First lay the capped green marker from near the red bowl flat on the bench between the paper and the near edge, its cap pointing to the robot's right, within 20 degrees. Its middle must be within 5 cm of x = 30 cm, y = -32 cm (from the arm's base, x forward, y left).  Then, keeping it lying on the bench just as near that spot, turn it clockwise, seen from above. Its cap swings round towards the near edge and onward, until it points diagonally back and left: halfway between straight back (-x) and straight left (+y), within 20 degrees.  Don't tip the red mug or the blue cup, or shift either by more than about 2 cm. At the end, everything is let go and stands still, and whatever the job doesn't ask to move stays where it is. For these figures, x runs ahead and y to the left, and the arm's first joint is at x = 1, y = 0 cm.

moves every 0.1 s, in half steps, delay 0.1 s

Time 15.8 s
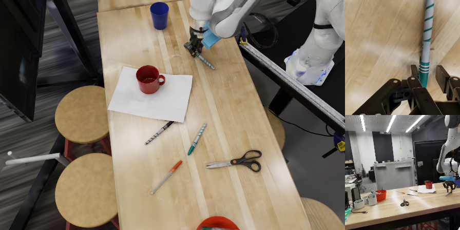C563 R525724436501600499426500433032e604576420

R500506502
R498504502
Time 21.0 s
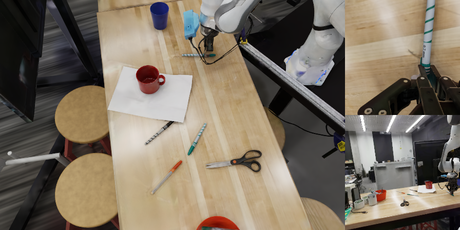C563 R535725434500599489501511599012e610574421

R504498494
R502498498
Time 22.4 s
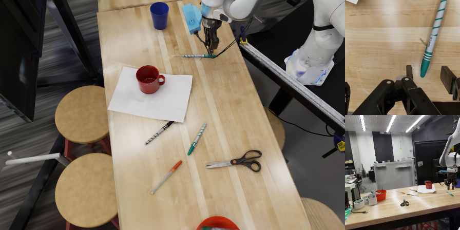C563 R536707431503599488479513597045e627571428

R499436518502480502500
R497468520504486500500
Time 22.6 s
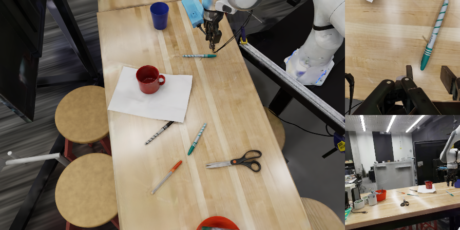C563 R536701431502599486475514596045e632570431

R497488520506490498500
R497498520506492498500
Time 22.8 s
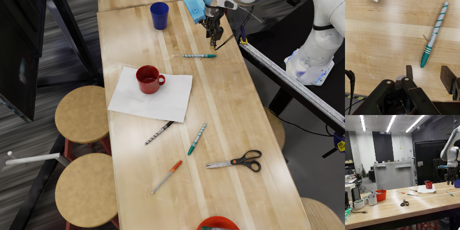C563 R536699431502599486474514595045e634570431

R495500520506494498500
R495500520506494498500
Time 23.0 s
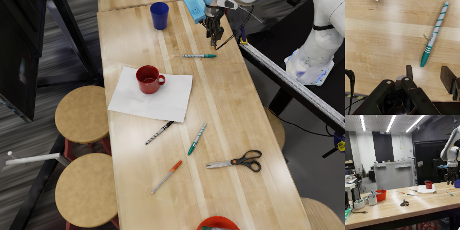C563 R536699431502599486473514595045e634570431

R493498518506494498500
R494498514
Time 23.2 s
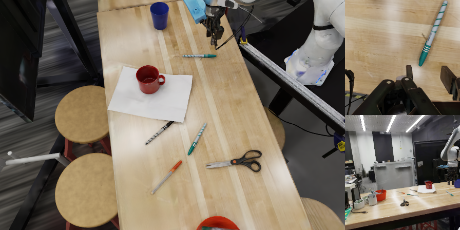C563 R537699432502599487472513595045e634570431

R492500508
R494502504
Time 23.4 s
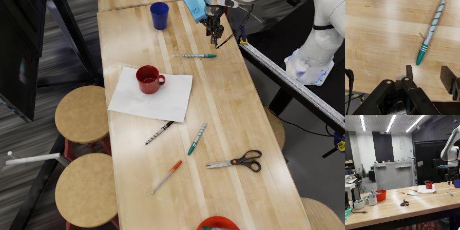C563 R536699433503599488471512595045e634570431

R496504502
hold
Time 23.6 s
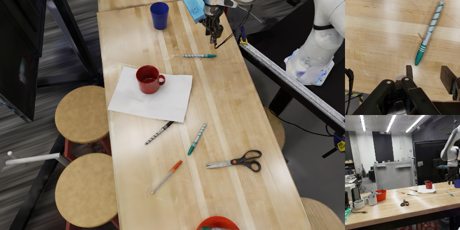C563 R536699433503599489470511595045e633570430

hold
hold
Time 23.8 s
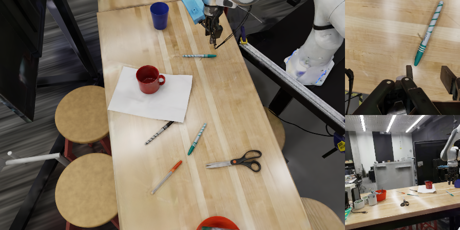C563 R536699434504599489470511595045e633570430

hold
hold
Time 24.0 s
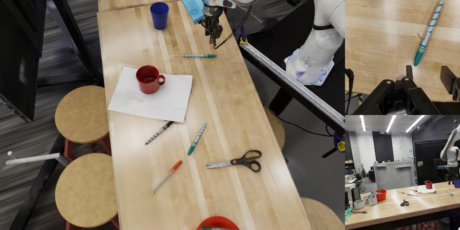C563 R536699434504599490470511595045e632570430

hold
hold
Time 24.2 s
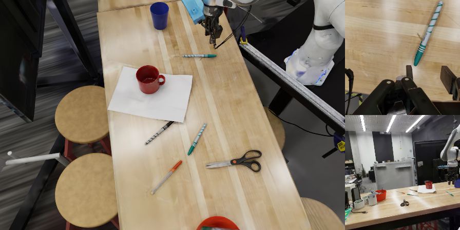C563 R536699434504599490470511595045e632570430

hold
hold
